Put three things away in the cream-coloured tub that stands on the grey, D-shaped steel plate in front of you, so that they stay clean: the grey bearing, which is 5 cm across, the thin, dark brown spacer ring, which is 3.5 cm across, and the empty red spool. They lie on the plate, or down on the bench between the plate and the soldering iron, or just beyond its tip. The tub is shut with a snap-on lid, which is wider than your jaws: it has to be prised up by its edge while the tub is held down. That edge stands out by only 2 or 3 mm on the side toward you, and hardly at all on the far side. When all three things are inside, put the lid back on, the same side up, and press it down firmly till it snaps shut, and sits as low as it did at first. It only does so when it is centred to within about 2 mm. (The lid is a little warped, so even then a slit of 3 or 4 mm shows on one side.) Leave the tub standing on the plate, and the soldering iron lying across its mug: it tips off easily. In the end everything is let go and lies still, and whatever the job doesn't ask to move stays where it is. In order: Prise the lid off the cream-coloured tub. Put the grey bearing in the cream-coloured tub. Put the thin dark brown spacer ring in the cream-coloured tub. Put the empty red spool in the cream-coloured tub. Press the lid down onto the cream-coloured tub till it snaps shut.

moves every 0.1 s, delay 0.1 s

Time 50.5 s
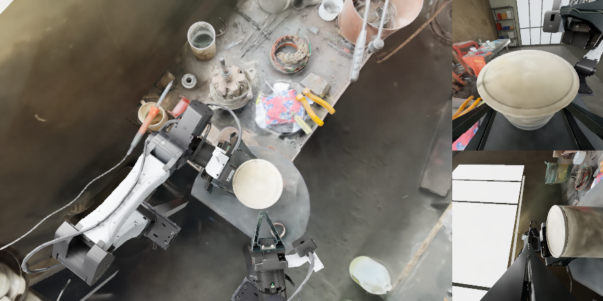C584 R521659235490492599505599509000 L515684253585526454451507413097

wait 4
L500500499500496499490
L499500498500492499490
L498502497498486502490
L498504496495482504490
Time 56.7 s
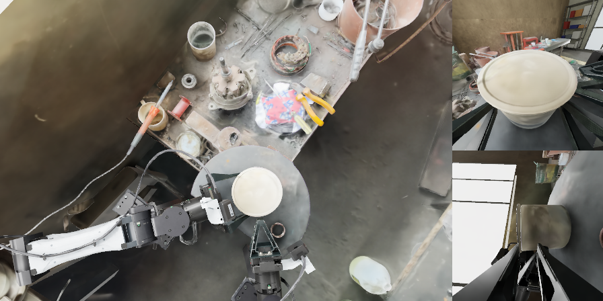C584 R521678228489497599505600504029 L514685245592521532531508405095

R501485498505500501500 L501498499
R501485498505500501500 L501498497
R501485498505500501500 L501498497
R501487498504500501500 L501498497
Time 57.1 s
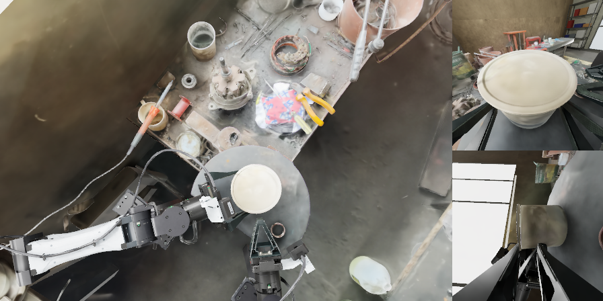C584 R521678228489496599505600505029 L514684246592521534533509406095

R500490499 L501499496
R500492499 L502499496
R500492500 L501499496
R500492500 L501499496
R500493500 L501499496
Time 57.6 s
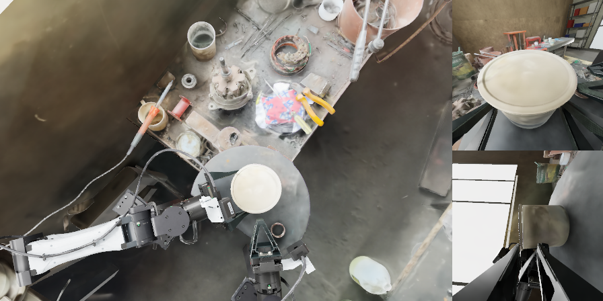C584 R521677228489495599505600506029 L514684246592521534533509406094

R500495500 L501499497
R500498500 L501499497
L501499498
L501499498
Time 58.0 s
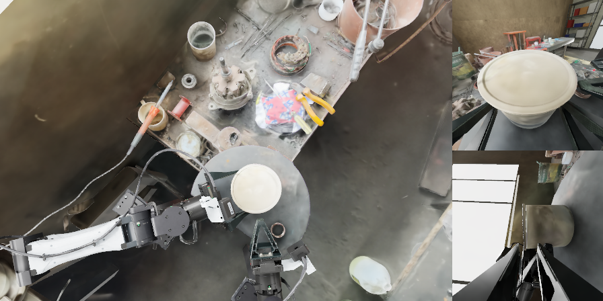C584 R521676228489494599504600507029 L514684246592521534533510406094

L501499498
L501499498
L501499498
L501499498
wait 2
